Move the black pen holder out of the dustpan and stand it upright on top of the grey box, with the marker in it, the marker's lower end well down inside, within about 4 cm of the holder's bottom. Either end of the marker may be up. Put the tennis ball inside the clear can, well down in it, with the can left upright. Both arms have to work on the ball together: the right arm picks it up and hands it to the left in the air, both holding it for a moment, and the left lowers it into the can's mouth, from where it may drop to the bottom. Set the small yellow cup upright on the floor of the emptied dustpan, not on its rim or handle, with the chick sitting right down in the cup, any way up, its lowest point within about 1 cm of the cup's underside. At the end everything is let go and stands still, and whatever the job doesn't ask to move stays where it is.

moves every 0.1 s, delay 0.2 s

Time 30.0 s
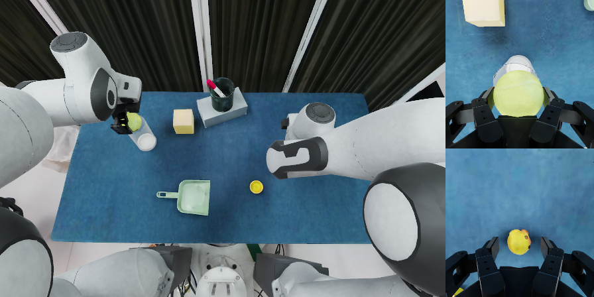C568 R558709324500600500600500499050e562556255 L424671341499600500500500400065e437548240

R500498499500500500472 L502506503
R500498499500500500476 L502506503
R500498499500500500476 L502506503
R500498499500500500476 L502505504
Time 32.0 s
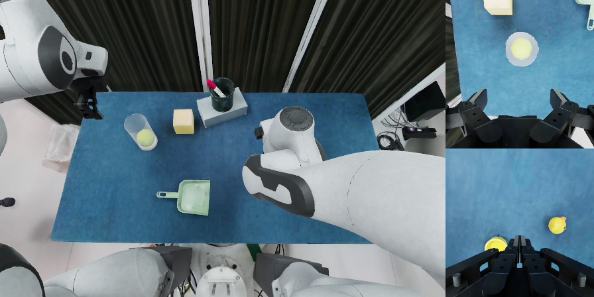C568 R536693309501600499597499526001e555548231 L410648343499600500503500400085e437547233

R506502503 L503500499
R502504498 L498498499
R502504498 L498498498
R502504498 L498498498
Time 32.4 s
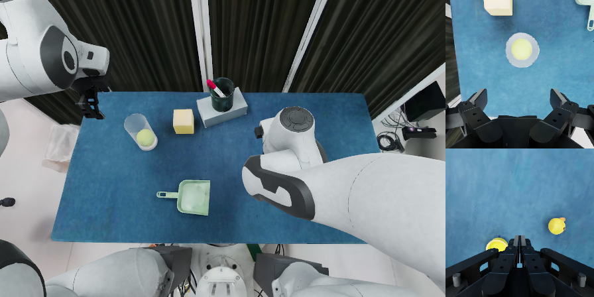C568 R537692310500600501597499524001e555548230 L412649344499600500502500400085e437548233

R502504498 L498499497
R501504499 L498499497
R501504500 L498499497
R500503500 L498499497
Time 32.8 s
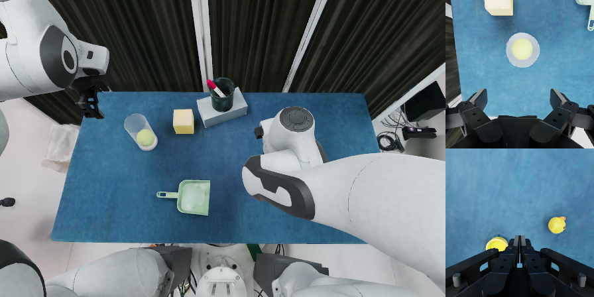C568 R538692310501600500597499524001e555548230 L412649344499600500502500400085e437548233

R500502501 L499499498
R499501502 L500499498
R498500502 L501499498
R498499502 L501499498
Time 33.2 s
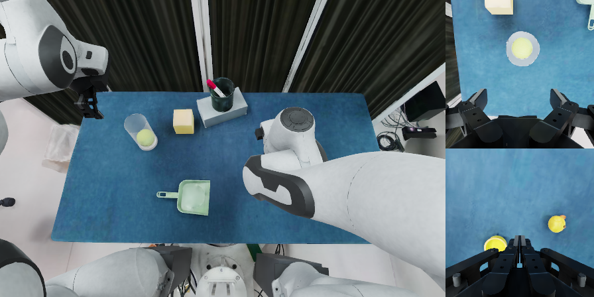C568 R538693309501600499597500524001e555548231 L411649344499600500503500400085e437548233

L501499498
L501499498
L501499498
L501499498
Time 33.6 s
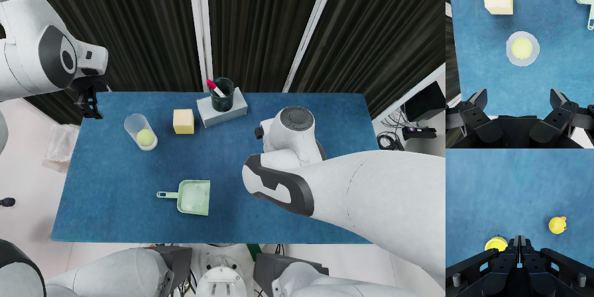C568 R538693310500600499597500524001e555548231 L411649344499600500503500400085e437548233

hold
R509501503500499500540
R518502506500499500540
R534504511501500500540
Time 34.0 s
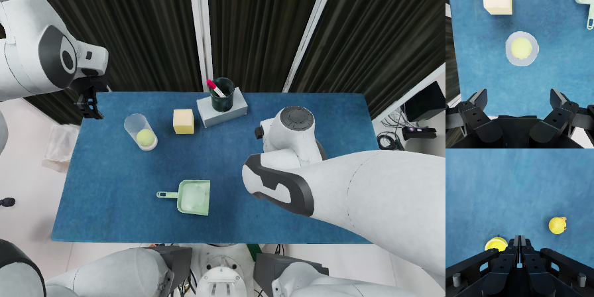C568 R538693310500600499597500524001e555549231 L411649344499600500502500400085e437548233

R546506516501501500540
R547507517501501499532
R543507517501500499521
R527506512501499499509
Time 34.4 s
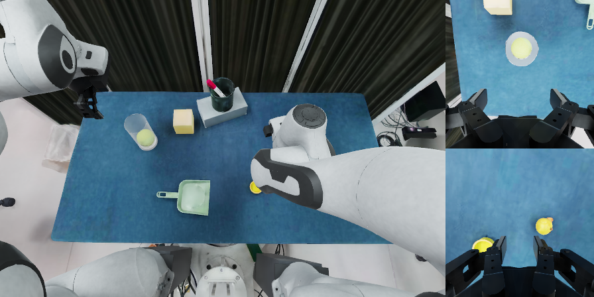C568 R546693312499600499597501524044e557549232 L412648344499600500502500400085e437547233

R515504508
R506503505
R503501503
R503500502
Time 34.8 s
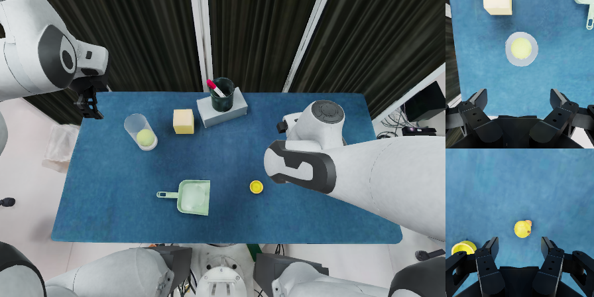C568 R554695315498600499597502523058e559549236 L412648344499600500502500400085e438547233

R503500502
R503500502
R502500501
hold
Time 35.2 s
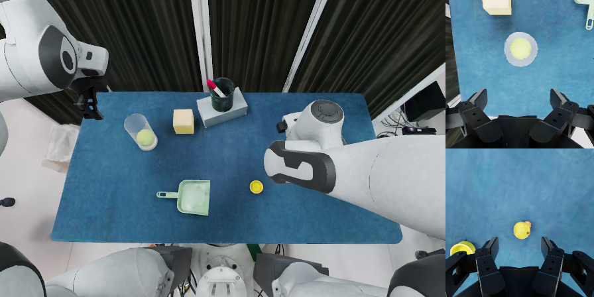C568 R554695316499600500597501525058e559549236 L412649343499600499502499400085e438547233

hold
hold
R498501499
R498501499
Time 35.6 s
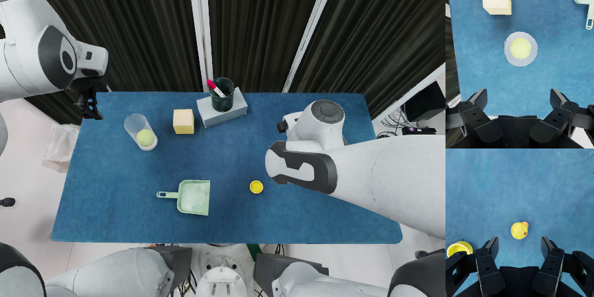C568 R555695316500600500597500526058e559549236 L412648343499600499502500400085e438547233

hold
hold
hold
hold
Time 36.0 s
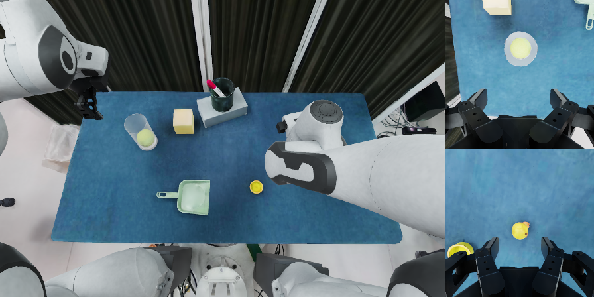C568 R555695316500600500597500525058e559549237 L412648343499600499502499400085e438547233

hold
R500505501
R500511502
R500519503
R500526504
R500529503
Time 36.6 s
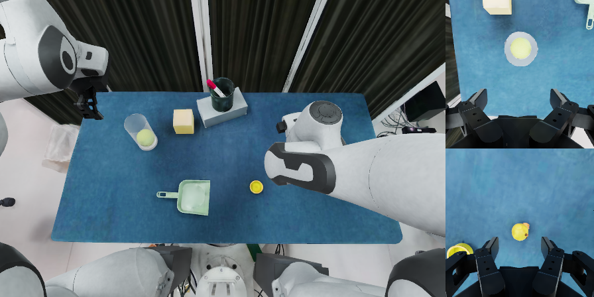C568 R555697317500600501597499525058e559550239 L412648343499600500502500400085e438547233

R500530503
R500526504
R500522505
R500515505
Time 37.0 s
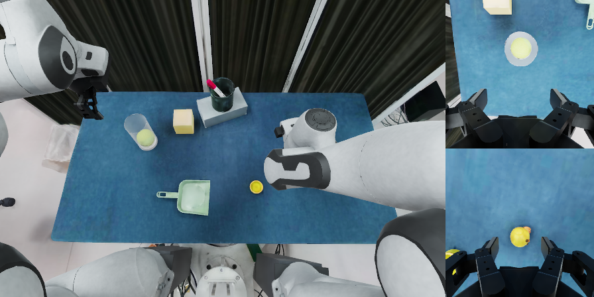C568 R555705316500600500597500525058e560552246 L412649343499600500502500400085e438547233

R500510506
R500504503
R500499500
R500497499
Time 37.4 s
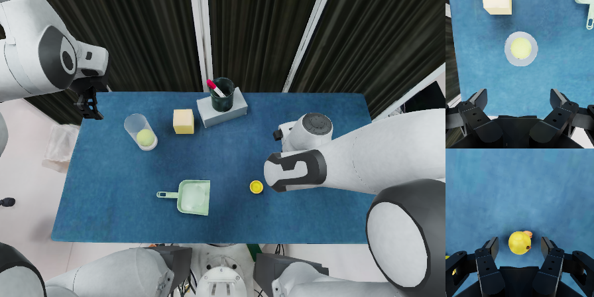C568 R555709316500600500597500525058e561554251 L412649343499600500502500400085e438547233

R500497500
R500497500
R500497500
R500497500
R500497500
R500497500500500500460
R500497500500500500460
R500497500500500500460
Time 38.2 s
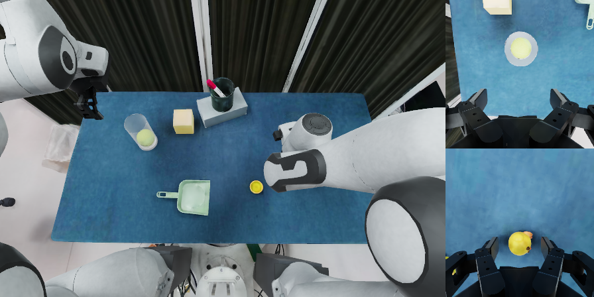C568 R555710316500600500597500525058e561555252 L412649343499600500502500400085e438547233

R500497500500500500460
R500497500500500500472
R500497499500500500473
R500497499500500500473
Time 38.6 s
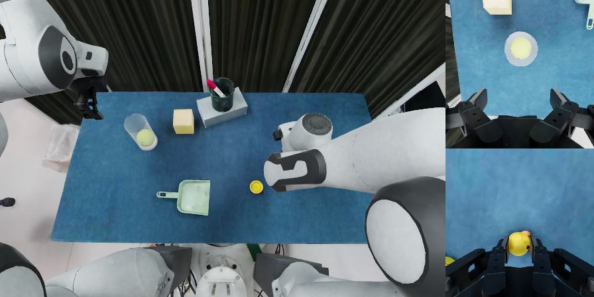C568 R555710316500600500597500525027e561555252 L412649343499600500502500400085e438547233

R500498499500500500473
R500498498
R500499498
R500500497
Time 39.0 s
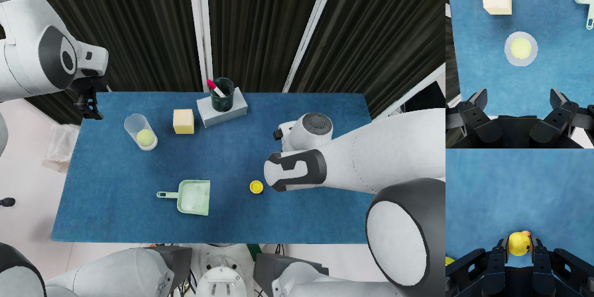C568 R555709317500600501597500525027e561555252 L412649343499600500502500400085e438547233

R500500498
R500489498
R499478498
R493459494500498500490
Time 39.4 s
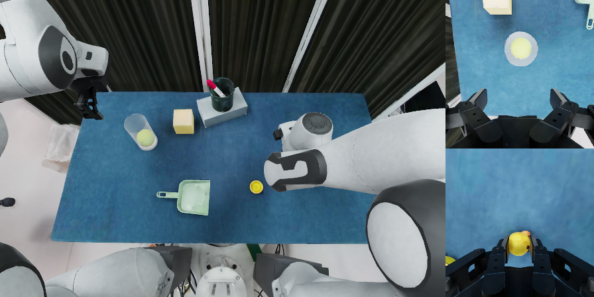C568 R555709316500600500597500525027e561554250 L412649343499600500502500400085e438547233

R486444489501497500490
R467451474501493500490
R451465461502491500490
R438487451502489501490
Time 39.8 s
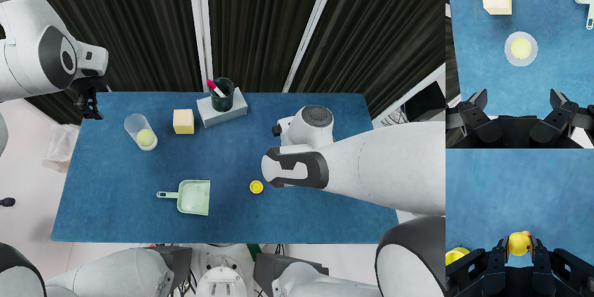C568 R551697315501600499597499526027e558551239 L412649343499600500502500400085e438547233

R433505447501490501490
R448521459500493501490
R464531475501496501490
R483522487
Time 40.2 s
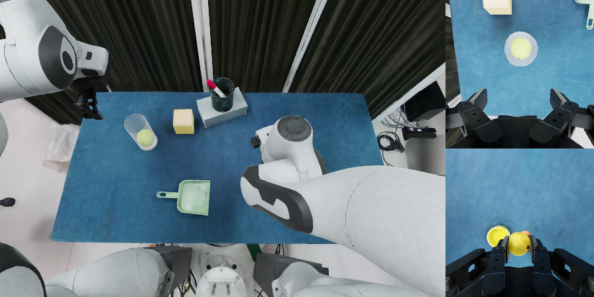C568 R535694302502600499593499536027e555548226 L412649343499600500502500400085e438547233

R494513493
R498507498
R497504501
R497503502
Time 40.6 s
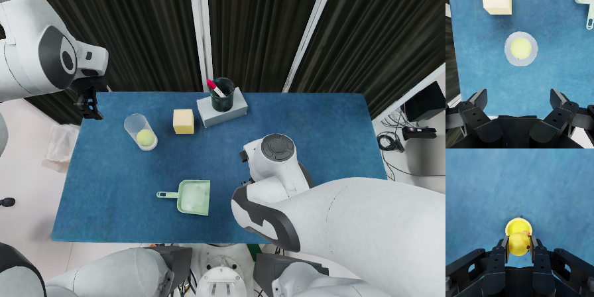C568 R529698296502600499592498538027e553548227 L412649343499600500502500400085e438547233

R497503502
R497503502
R497503502
R497504502
R497504501
R498504501
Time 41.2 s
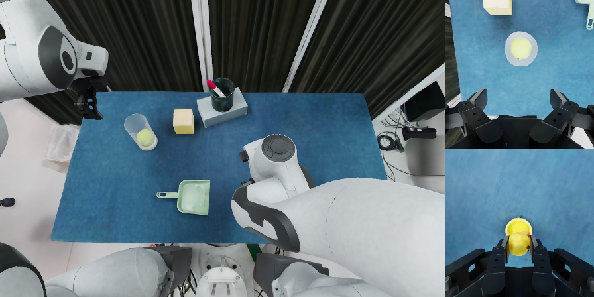C568 R529698296501600500593498537026e553548227 L412649343499600500502500400085e438547233

R498504500
R499503501
R500502501
hold
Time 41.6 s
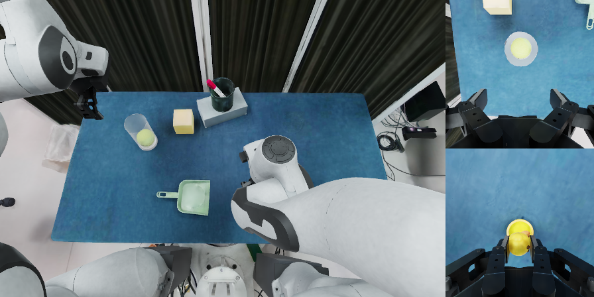C568 R529699296501600501593499537026e553548227 L412649343499600500502500400085e438547233

R499499502
R499499502
R498499502
R499499502
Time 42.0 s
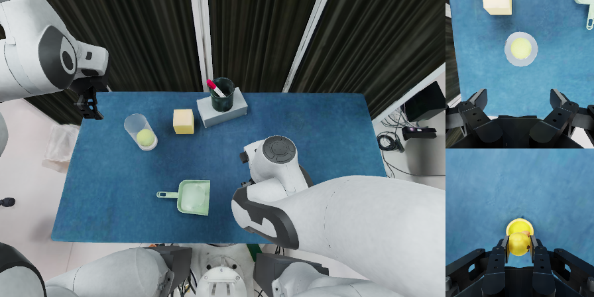C568 R529699296501600500593499538026e553548228 L412649344499600500502500400085e438547233

R499499502
R499499502
hold
hold
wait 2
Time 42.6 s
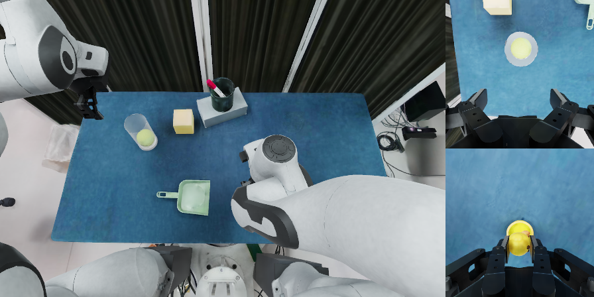C568 R528699297500600501593499538026e553548229 L412649344499600500502500400085e438547233

hold
R499504500
R499508501
R498512502
R498515503
R499514503
R501512503
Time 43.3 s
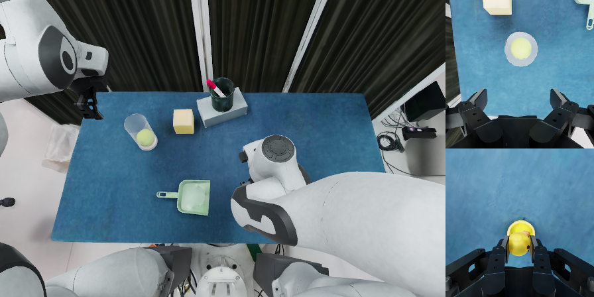C568 R528701296500600500592500538026e553549231 L412649344499600500502500400085e438547233

R503507502
R505503502
R505500502
R505499503
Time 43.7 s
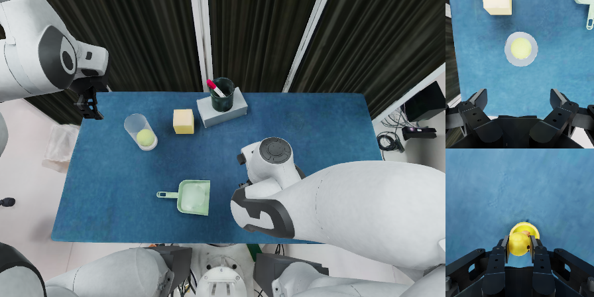C568 R527704296500600498592501539026e552550235 L412649344499600500502500400085e438547233

R505500503
R505500503
R505501503
R504502502
R503503500
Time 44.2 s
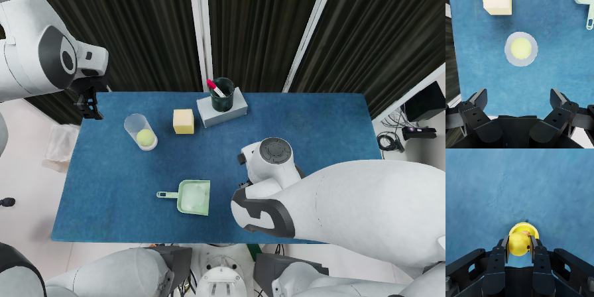C568 R527704296500600499592500539026e552550236 L412649344499600500502500400085e438547233

R501503499
R501504498
R501504498
R501503499500500500540
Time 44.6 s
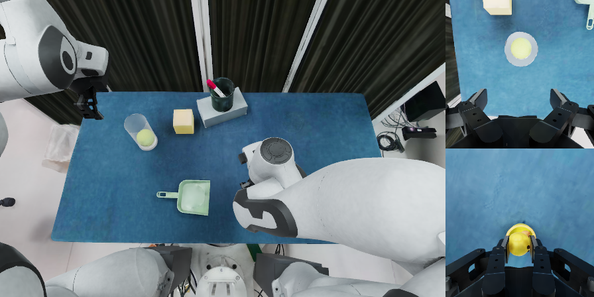C568 R528704297500600500592500538026e553550237 L412649344499600500502500400085e438547233

R501502499500500500540
R501501499500500500540
R501501499501500500536
R501501499501500500524
